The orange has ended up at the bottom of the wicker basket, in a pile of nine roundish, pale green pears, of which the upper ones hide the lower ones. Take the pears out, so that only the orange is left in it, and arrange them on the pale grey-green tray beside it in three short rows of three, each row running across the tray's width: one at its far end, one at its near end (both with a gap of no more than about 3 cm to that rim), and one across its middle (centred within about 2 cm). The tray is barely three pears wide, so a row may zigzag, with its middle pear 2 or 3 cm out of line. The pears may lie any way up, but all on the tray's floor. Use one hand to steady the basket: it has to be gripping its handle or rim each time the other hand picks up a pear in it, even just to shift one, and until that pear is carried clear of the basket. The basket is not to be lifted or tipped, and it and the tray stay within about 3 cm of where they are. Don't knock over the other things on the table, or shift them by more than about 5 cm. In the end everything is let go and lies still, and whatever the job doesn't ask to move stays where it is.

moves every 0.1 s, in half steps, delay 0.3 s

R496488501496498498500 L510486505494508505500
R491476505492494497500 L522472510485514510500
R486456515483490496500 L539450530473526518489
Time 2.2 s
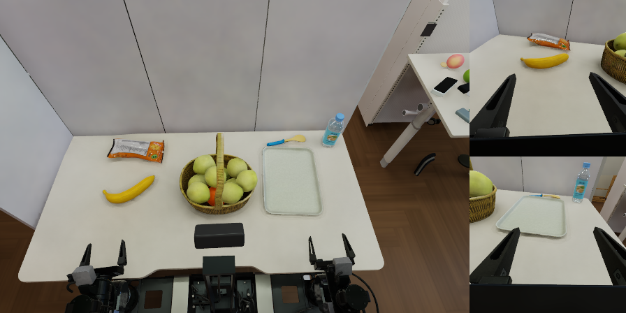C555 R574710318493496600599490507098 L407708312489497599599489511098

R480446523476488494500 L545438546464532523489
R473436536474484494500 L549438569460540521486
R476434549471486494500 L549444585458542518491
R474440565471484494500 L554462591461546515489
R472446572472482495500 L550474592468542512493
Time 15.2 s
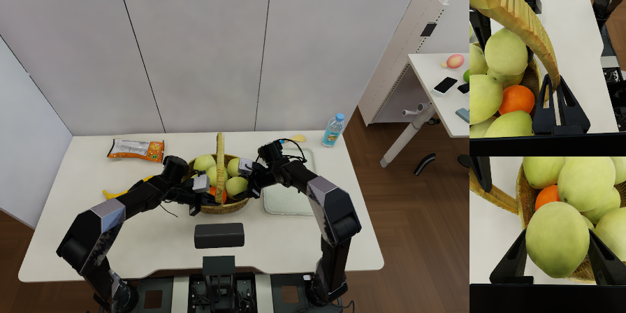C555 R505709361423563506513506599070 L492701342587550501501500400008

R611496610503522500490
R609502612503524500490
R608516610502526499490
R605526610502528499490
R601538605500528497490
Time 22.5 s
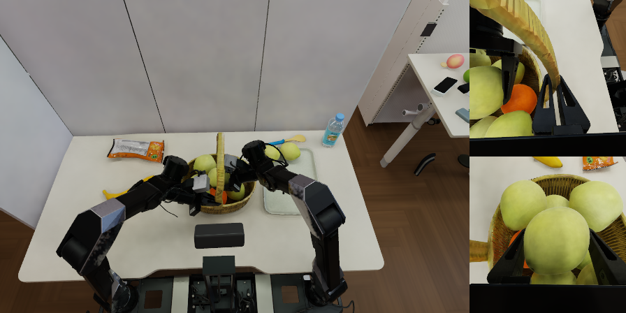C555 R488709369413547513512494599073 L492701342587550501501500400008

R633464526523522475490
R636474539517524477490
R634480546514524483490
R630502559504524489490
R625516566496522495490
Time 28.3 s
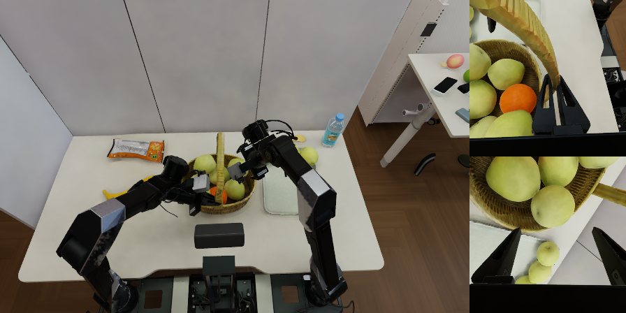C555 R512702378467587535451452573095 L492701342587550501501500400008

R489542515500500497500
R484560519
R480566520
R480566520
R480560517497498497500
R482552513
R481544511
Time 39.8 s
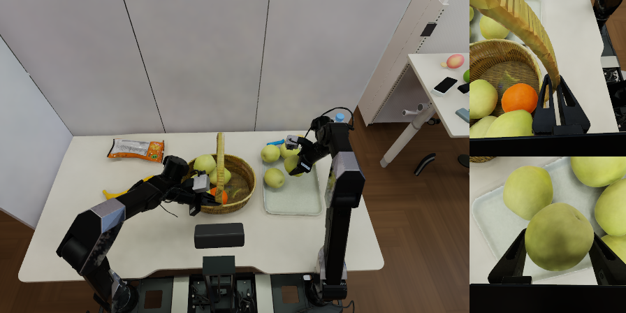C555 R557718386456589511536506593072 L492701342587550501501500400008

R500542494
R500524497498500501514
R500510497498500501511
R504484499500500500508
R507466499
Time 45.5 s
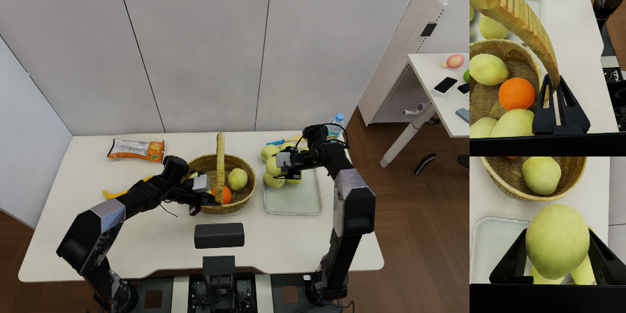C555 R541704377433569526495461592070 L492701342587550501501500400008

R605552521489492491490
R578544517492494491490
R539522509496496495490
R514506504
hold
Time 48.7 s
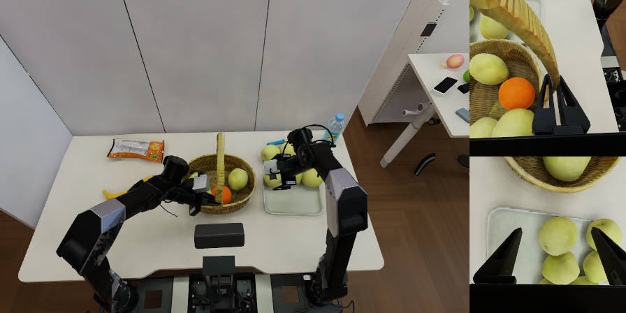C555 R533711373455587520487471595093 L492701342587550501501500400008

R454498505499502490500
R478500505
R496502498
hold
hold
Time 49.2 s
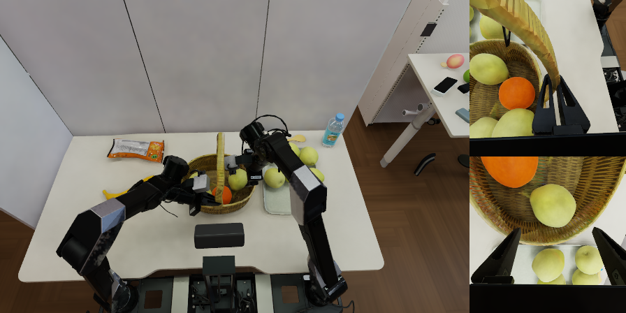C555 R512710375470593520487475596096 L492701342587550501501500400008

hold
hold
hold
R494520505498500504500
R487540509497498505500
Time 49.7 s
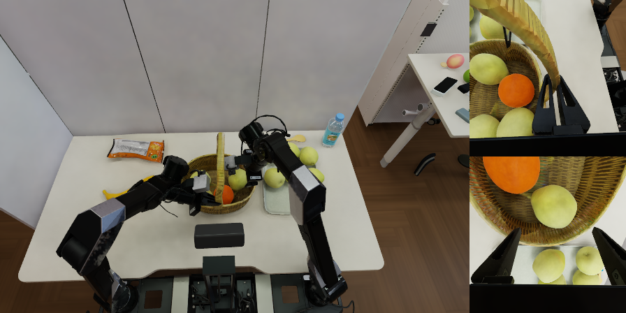C555 R511710374470593520487475596096 L492701342587550501501500400008

R484558509494498505496
R482564510494500502500
R484564509
R481560508
R483556504
R483548504
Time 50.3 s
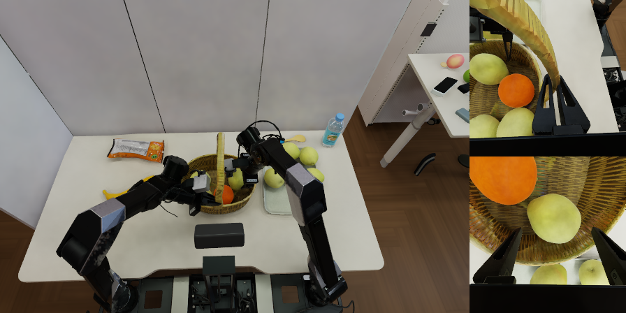C555 R508719377467592519488476596093 L492701342587550501501500400008

R490530501497498500460
R494514500498498501460
R497504500500498500473
R497502500500500500474
R497502500498500501475
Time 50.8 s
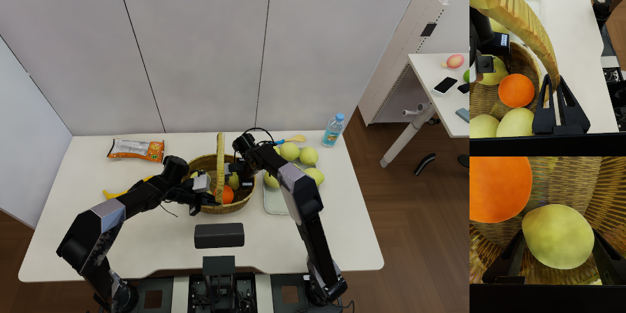C555 R505729378467593518488477597079 L492701342587550501501500400008

R497502500498498501475
hold
hold
hold
R500484494498502504490
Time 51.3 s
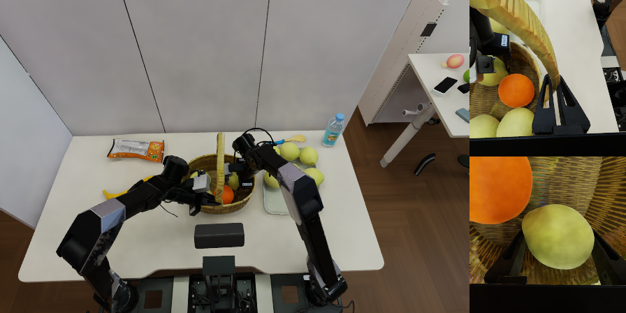C555 R505729378466593517488477597078 L492701342587550501501500400008

R501466486497504508490
R508436472492504512490
R515408466492504515490
R540400460492502509490
R563408454493496504490
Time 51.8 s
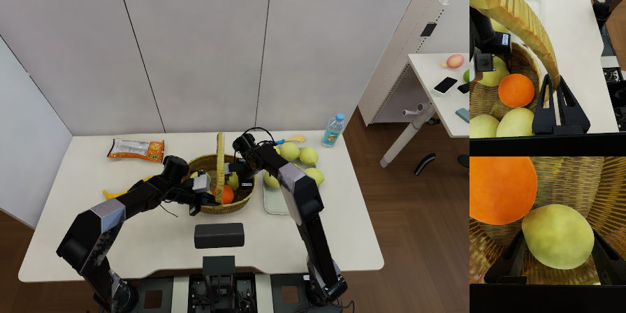C555 R505727376464592514489481597077 L492701342587550501501500400008

R589432450493486495490
R606452448495480491490
R608492454500474494490
R604522458506468500490
R585542467507472502490
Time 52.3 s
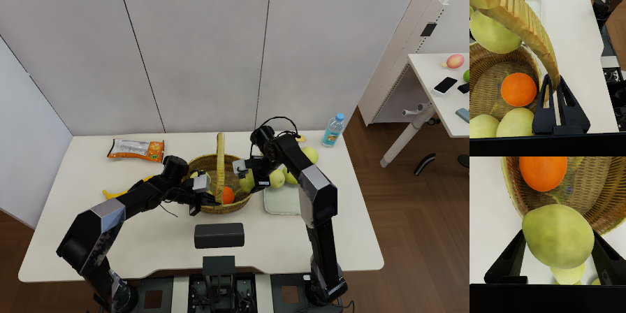C555 R518709364462592503482489598077 L492701342587550501501500400008

R564544476507478505490
R534526487504488502490
R515508493
R503496500
R502496499
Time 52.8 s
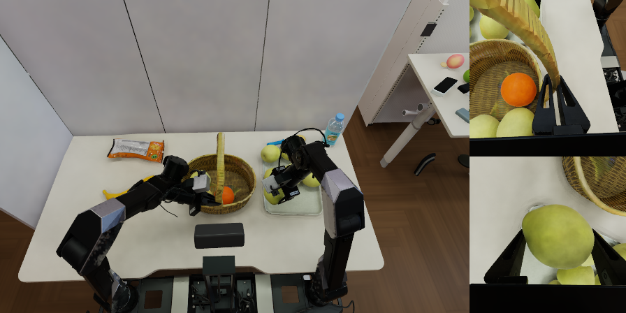C555 R537715357461592498458484589077 L492701342587550501501500400008

R502496499
hold
hold
hold
hold
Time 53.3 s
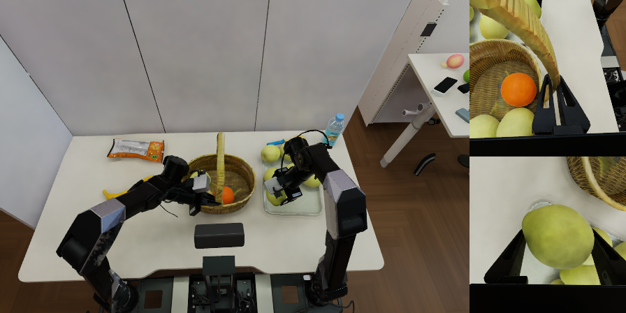C555 R538715357461592498458484589077 L492701342587550501501500400008

R501520502
R504542505
R504554502
R504556499
R504550499
R503544497
R502528499497500500514
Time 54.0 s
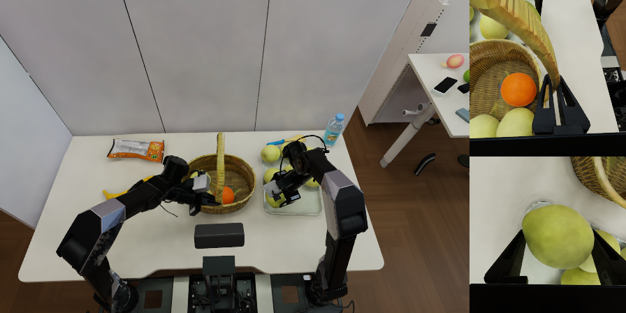C555 R538722357461592500457482589077 L492701342587550501501500400008

R502514499497500500511
R507490502498500501508
R513474502
R511450506495508504500
R505434509494512508500
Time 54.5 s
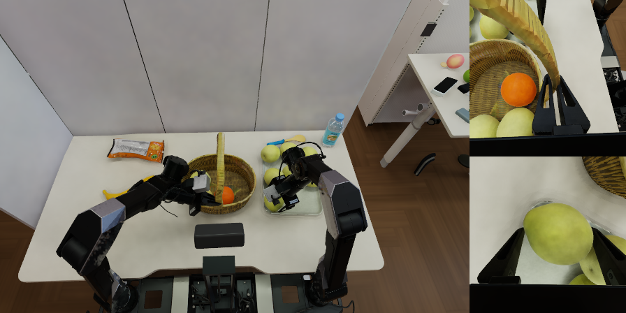C555 R539728357461592499457483589087 L492701342587550501501500400008

R485436516486522515500
R467446520479530521500
R450464525474536525500
R440474525471538525500
R431480525473538523506
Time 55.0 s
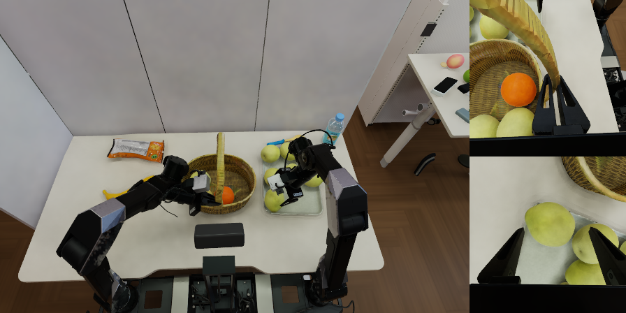C555 R538715358454589497469487594087 L492701342587550501501500400008

R422486525474538525506
R406500526476540524505
R396512523476540521500
R385522520477540520500
R381524521479542518500
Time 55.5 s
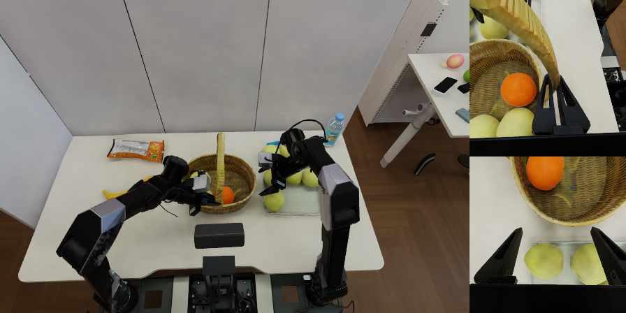C555 R523708365434575498508509599092 L492701342587550501501500400008

R382528517480540517500
R387528516480536517500
R413528512482528513500
R436524508488520508500
R467514502494508502500
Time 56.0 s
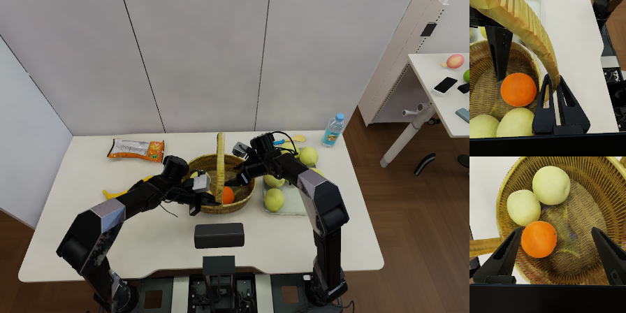C555 R495711372423563514542533584093 L492701342587550501501500400008

R486508499
R497508500
R498506501
R497506500
R499506498
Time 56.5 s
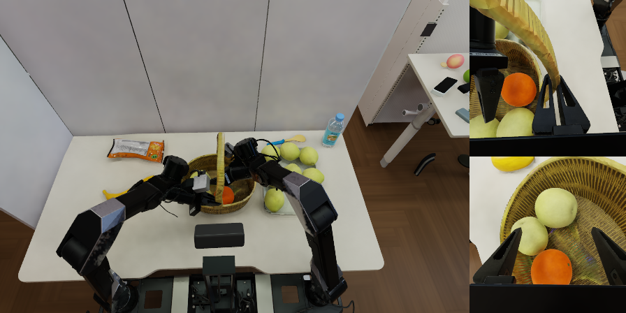C555 R485714374422560519550541576093 L492701342587550501501500400008

R500504500
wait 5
R483514504
R465528509
R451542510
R445546510
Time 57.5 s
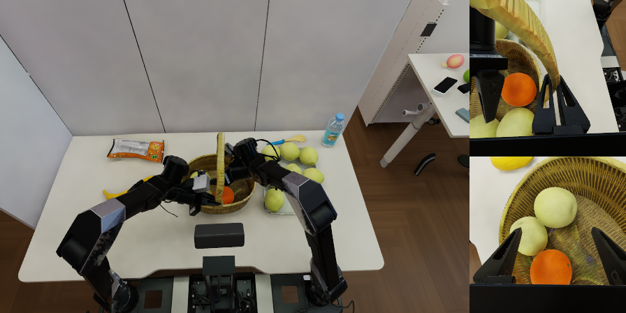C555 R484715374422560519550541576093 L492701342587550501501500400008

R448540510
R451538510
R457530511
R462526509
R477514504502500499460
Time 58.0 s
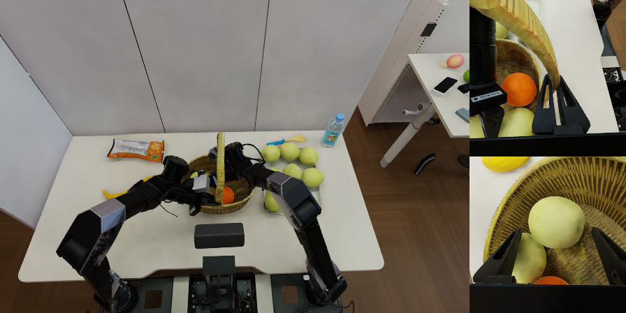C555 R474724376423561518550541576093 L492701342587550501501500400008

R489504502502502499460
R497498503503502500471
R498496501501500502474
R499496498500500500475
R500496500500500500475
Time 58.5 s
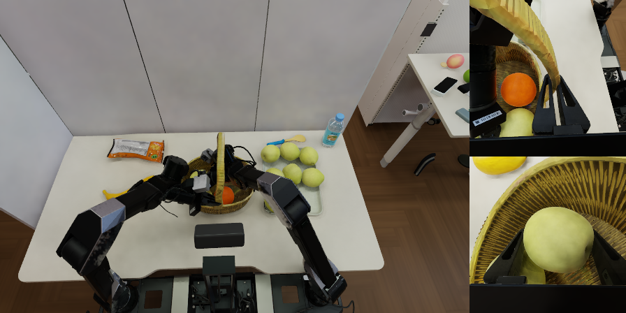C555 R468729378423561519551541576078 L492701342587550501501500400008

hold
R505486503504498507490
R514476507508496512490
R536454511512498524490
R557434520517500533490
R577432519518510530490
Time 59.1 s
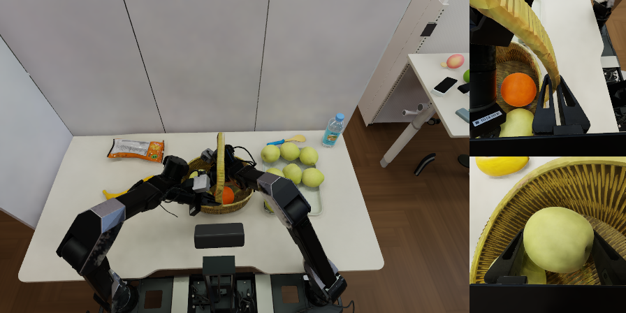C555 R468728378421559518549541577078 L492701342587550501501500400008

R583440513512518524490
R598450497507532515490
R613456490502546509490
R621462481498554501490
R618468478496556498490
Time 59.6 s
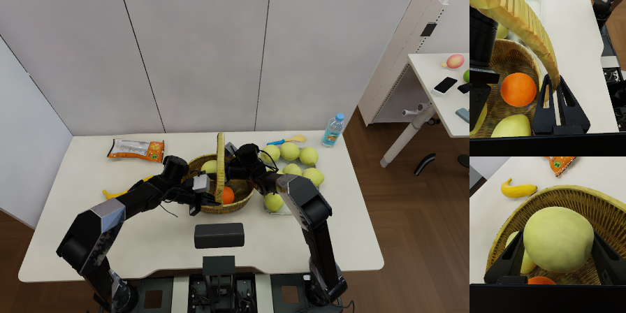C555 R482715381413538531545541579078 L492701342587550501501500400008

R615472475493558498490
R615472475493558498490
R616472472493556495490
R614472473493556495490
R615472475493558498490
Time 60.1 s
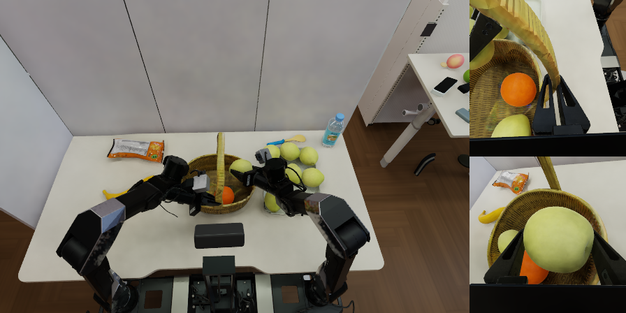C555 R510707378437539567577544547078 L492701342587550501501500400008

R614474476493558498490
R610492471488554495490
R606506470482552494490
R593530470474548494490
R582550469469544495490
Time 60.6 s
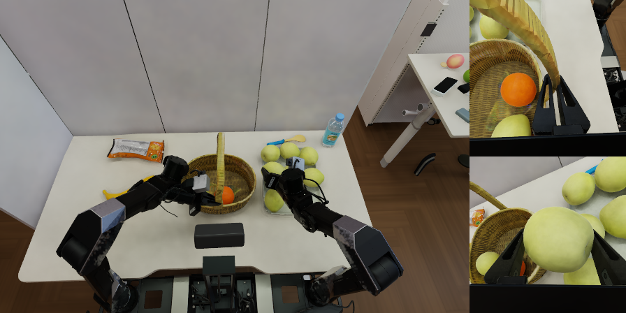C555 R538703372479547586591542499078 L492701342587550501501500400008

R557554475470530496490
R538550480475520495490
R519526492487510498490
R507510499496504498490
hold
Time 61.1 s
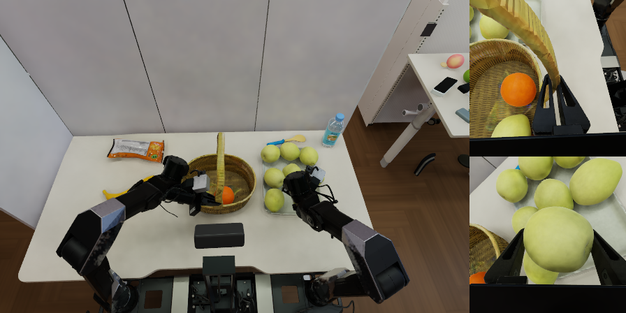C555 R557712365510565575585533459078 L492701342587550501501500400008

hold
R504524499500510500490
R504546499500518500490
R503564495496514498490
R499564496496508498490
R502554496
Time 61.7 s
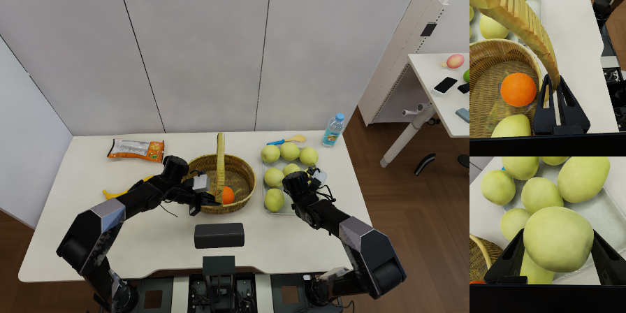C555 R560716364516567572581533452078 L492701342587550501501500400008

R499550496
R500530497499500498514
R500514497499500498511
R497488487499500498508
R493474474
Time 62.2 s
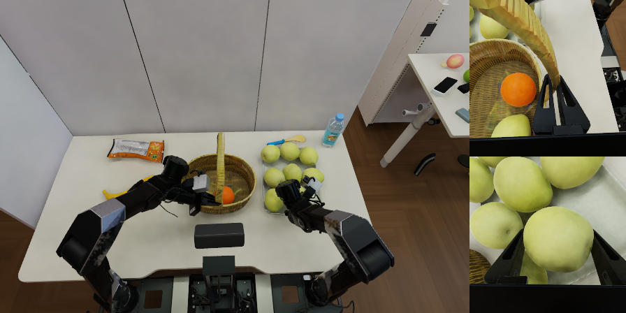C555 R560728364520568570578532447078 L492701342587550501501500400008

R479446457501492502500
R464426446503484503500
R447428456503462503500
R436440471501446502500
R436456481501440502500
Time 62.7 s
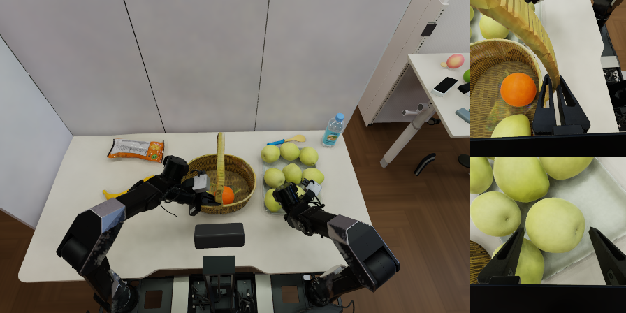C555 R558723358520569569580529448087 L492701342587550501501500400008

R436464487501438502500
R438468493501440504500
R438468495501442504500
R439472500503442503500
R437476504503442503500
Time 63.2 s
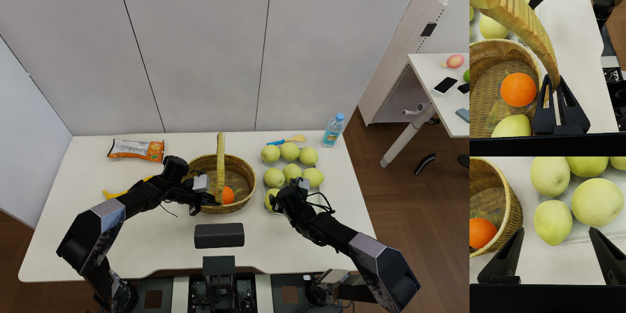C555 R542712351484570570595529492087 L492701342587550501501500400008

R435486511501444504500
R432494516500442503500
R427504523500442503500
R425510530500444506500
R421520537498444507500
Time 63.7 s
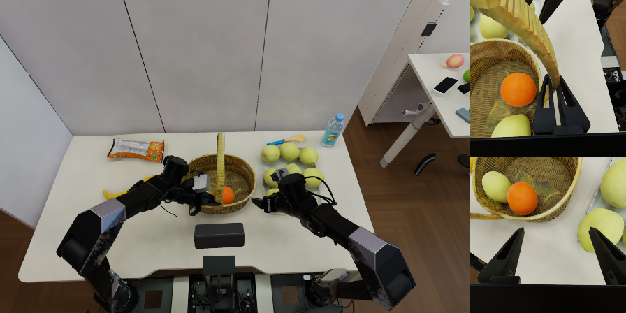C555 R525706350448568552584532543087 L492701342587550501501500400008

R419526544498442507500
R417530545500442506500
R417532545500442506500
R416530543498444507500
R416528543498444507500
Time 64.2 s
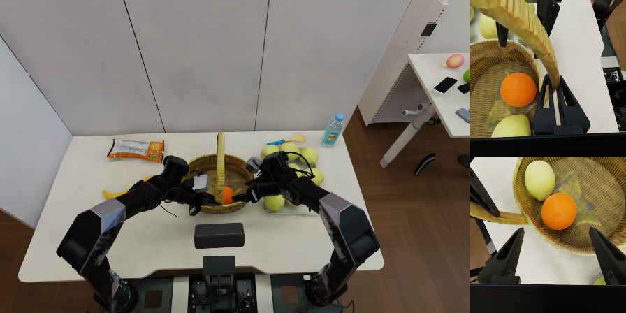C555 R505708357424563517548535581087 L492701342587550501501500400008

R433524536498456504500
R448518526498468504500
R471510515500484503500
R488504508
hold
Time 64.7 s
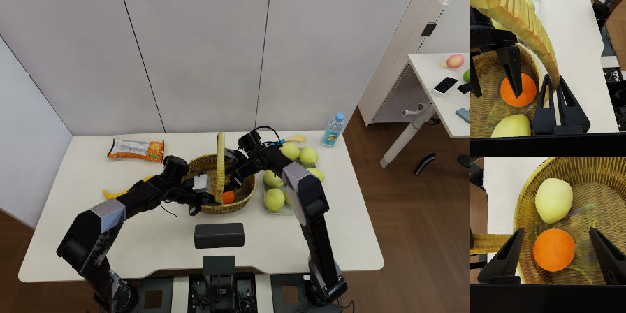C555 R488714366421559482506536593087 L492701342587550501501500400008

R500498497
R500498497
hold
hold
hold
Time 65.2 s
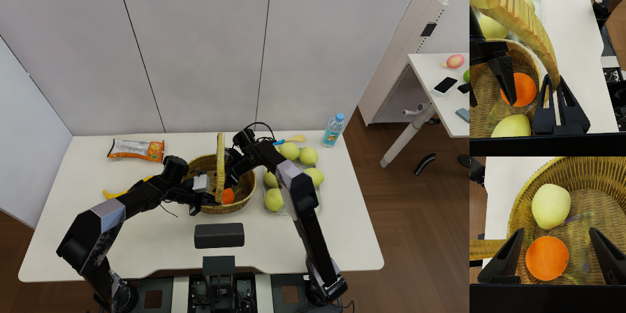C555 R485715367422559479502536593087 L492701342587550501501500400008

hold
R482510492493504498500
R464522486485508497500
R448534479485508497496
R445540479487508498500
R449544481492504497500
